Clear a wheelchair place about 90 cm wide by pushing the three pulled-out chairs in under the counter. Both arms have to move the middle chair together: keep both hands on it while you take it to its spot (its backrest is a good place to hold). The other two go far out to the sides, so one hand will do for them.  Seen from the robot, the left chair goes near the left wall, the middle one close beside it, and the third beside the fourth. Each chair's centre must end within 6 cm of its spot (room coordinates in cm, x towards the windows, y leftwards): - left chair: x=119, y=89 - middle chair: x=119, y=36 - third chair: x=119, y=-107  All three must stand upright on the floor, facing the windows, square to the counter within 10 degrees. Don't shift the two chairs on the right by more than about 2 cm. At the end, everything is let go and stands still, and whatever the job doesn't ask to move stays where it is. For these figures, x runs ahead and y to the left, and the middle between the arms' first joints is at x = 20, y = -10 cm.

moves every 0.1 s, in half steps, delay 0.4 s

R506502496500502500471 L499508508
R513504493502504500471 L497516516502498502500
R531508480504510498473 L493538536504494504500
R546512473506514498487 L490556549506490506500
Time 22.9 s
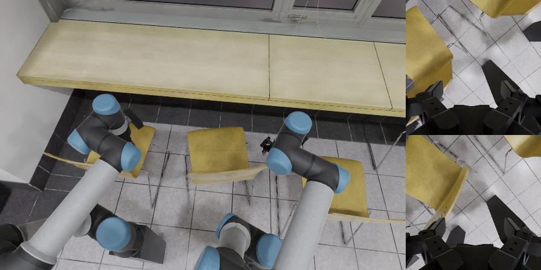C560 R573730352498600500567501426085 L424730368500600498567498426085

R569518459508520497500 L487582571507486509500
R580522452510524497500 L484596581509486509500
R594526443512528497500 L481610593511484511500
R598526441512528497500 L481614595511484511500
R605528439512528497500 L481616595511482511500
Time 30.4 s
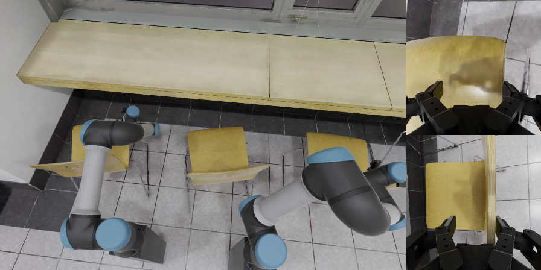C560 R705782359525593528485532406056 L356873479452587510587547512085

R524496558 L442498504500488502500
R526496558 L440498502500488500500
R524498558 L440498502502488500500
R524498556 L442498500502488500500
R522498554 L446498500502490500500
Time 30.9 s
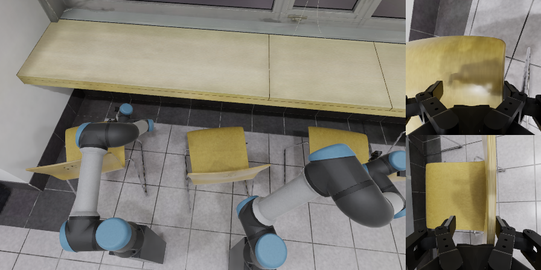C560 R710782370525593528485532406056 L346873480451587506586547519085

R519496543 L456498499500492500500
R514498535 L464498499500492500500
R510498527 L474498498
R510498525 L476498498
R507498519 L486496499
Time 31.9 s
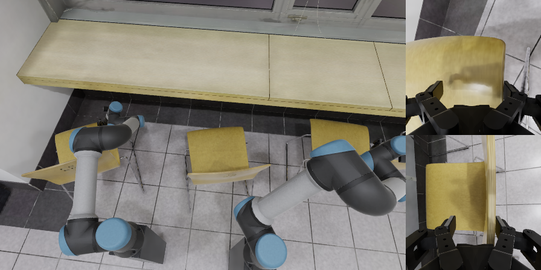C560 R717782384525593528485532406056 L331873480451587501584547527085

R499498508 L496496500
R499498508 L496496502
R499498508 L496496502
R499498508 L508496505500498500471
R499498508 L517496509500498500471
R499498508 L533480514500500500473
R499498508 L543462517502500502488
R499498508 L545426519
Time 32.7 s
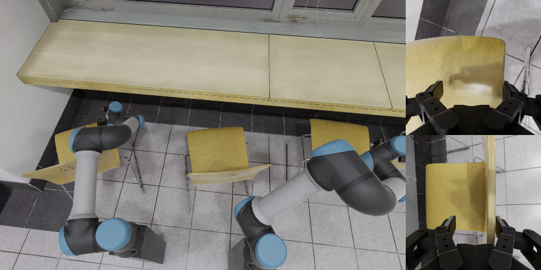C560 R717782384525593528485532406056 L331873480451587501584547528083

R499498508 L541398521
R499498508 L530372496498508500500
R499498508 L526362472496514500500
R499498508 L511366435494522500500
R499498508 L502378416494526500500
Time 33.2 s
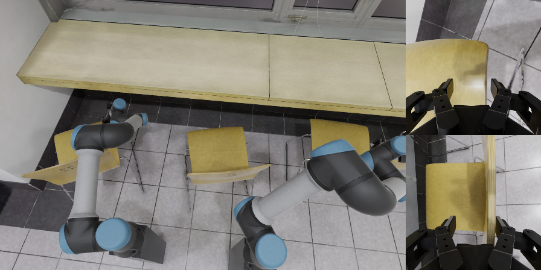C560 R717782384525593528485532406056 L338863482450587501583547528056

R499498508 L495388401492528499500
R499498508 L495388401492528501500
R499498508 L493388401492528501500
R499498508 L493388399492530501500
R499498508 L491388401492530499500
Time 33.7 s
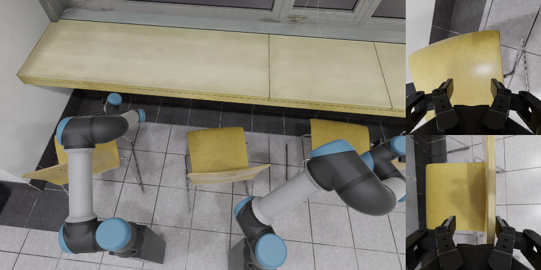C560 R717782384525593528485532406056 L340836467451587504587549512056

R499498508 L491390399492528499500
R499498508 L491390399492528499500
R499498508 L491390397492528501500
R499498508 L491390397492530501500
R499498508 L491392397492528501500
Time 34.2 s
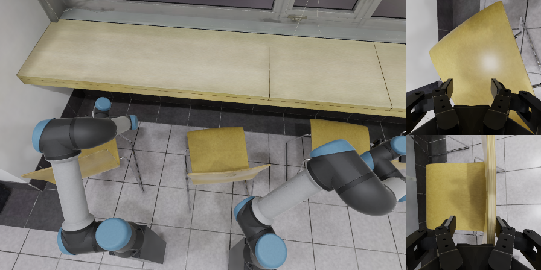C560 R717782384525593528485532406056 L337812443451587508586549488056

R499498508 L491392397490528499500
R499498508 L491394397490528499500
R499498508 L491394395490530499500
R499498508 L492398393492532501500
R499498508 L492400391490534501500
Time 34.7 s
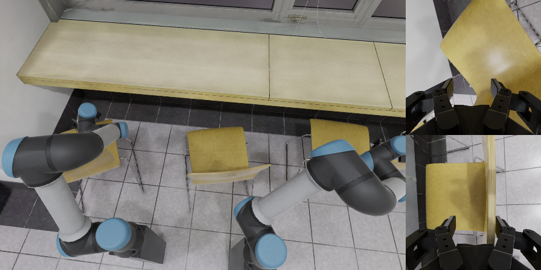C560 R717782384525593528485532406056 L335787419453587512581548466056

R499498508 L492404389490534501500
R499498508 L490408385488536499500
R499498508 L490414383486540501500
R499498508 L492454387484550501500
R499498508 L494492393482556501500
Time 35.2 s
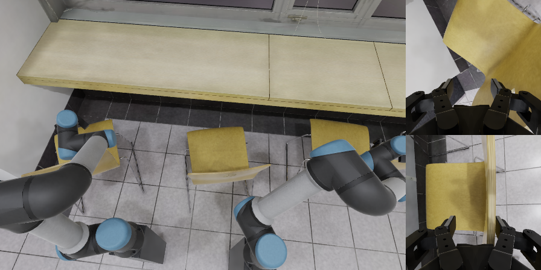C560 R717782384525593528485532406056 L332764394456588516569545443056

R499498508 L495542425484550501500
R499498508 L499564456486542501500
R499498508 L501560482490526501500
R499498508 L503542488494518500500
R499498508 L502518496498508500500
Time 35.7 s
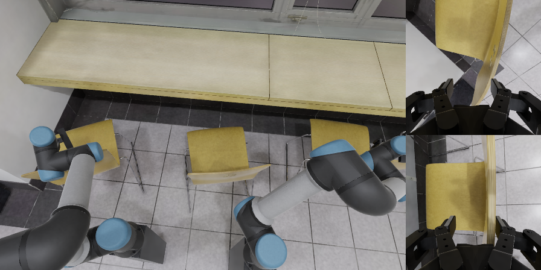C560 R717782384525593528485532406056 L330756370463591521541536416056

R499498508 L502510498
R499498508
R499498508
R499498508
R499498508
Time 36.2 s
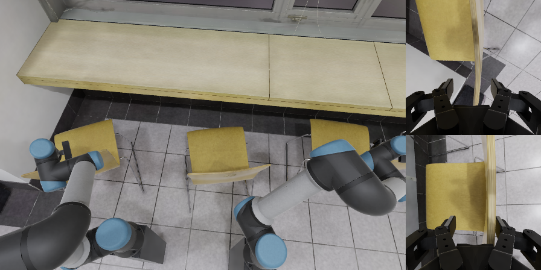C560 R717782384525593528485532406056 L330765367465591521529532410056

R499498508
R499498508
R501498510 L502508502
R505498512 L502514502
R507498515 L502534504
R507498515 L500548506500498500500
R509498517 L499560510
R513498521500498496500 L497560512
R518498525 L497558514
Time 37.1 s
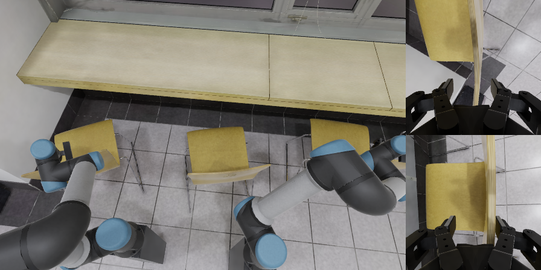C560 R717782385525593528485532406056 L330767368465591521529532410056

R522498530 L497556516
R524498534500500496500 L495540520
R524498536 L492526524
R524498536 L490506523
R524498536500498496500 L492498524
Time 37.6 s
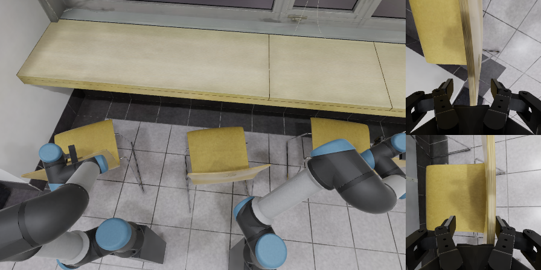C560 R720782388526593528486532406056 L330781370465591521530532410056

R524498536 L490494521
R521498538 L488496521
R521498538500498496500 L482496525
R521498538 L478496528500502502500
R521498538500498494500 L469496536500504502500
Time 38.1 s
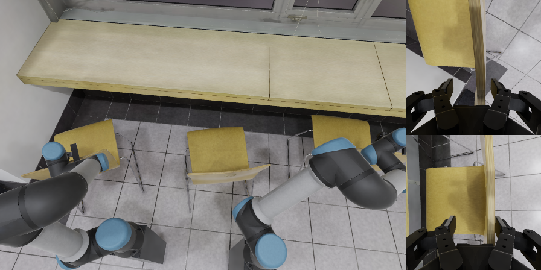C560 R726782394528592527486532406056 L328783375465591521530532410056

R519498539 L465494542500506502500
R517498539 L461492545
R500500500 L500500500500500500500
R500500500 L500500500
L524506470
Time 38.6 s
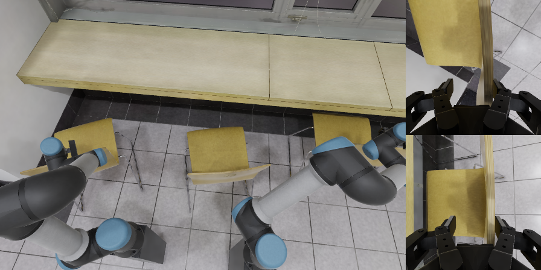C560 R730782401530591527488532406056 L323784381465591521528531409056

R507494515 L513500487
R500498504 L504496498
R500498504 L500496504
L500496502
L500496502
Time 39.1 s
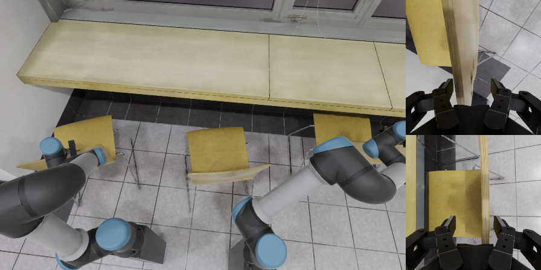C560 R731782402530591528488532406056 L324785379465592520528531409056

L500496502
L500496502
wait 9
R504502498 L494500506
R506502496 L487500511500502500500
R517502491498502500500 L478498521500504500500
R523502486 L472498526500506500500
R527502488 L476498526
R525500494 L484500523
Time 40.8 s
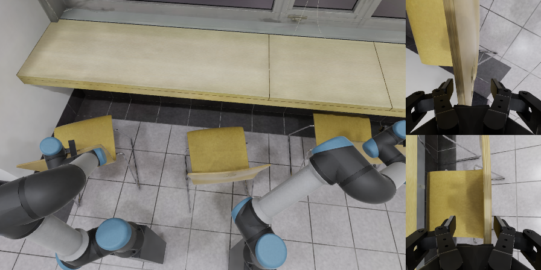C560 R732782403531591528488533406056 L323784380465591521527531409056

R516500503 L489500519
R510500507 L487502519
R503500510 L482504523498502500500
R503500510 L478502528
R505502514500502500500 L471502536500504502500
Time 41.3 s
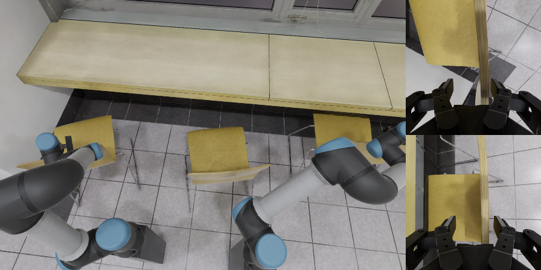C560 R737781402531591527488532406056 L319783386465591522525532409056

R507502521 L467500542500504502500
R508502529500500498500 L463502545500506502500
R510500533 L463500545
R511500539500500496500 L463500545500506502500
R511500541 L465500548
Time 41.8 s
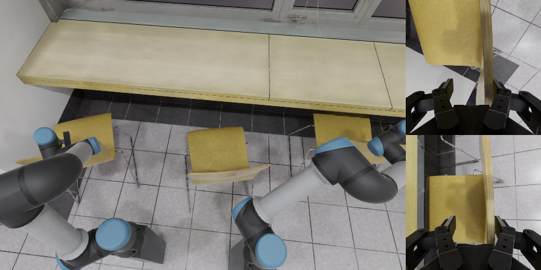C560 R738781404532591526487532406056 L314783393465591522523531408056

R511500543 L465500548500506502500
R511500543500498498500 L467500548500504502500
R511500543 L467500546500506502500
R509500543500498496500 L467500548500506502500
R509500541 L465500548500506502500
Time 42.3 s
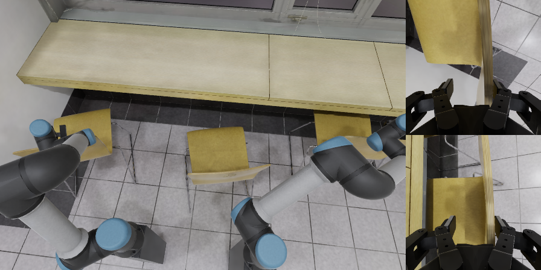C560 R741781412534590526488532406056 L306782404465591523519531407056

R509500543500498496500 L467502548
R511500543 L467502548500504502500
R511500543 L469502548500506502500
R511500543500500498500 L468502550500508502500
R509500543 L468502550500506502500
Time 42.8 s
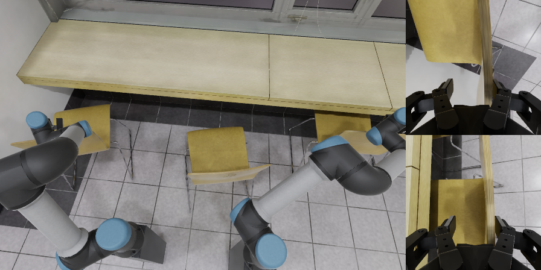C560 R744781421536590526489531406056 L299782414464590524514531406056

R509500543500498496500 L468502550500506502500
R509500543 L469502548
R509500541500498496500 L469502548500506502500
R509502541 L470502550
R507502537 L472502548500506502500
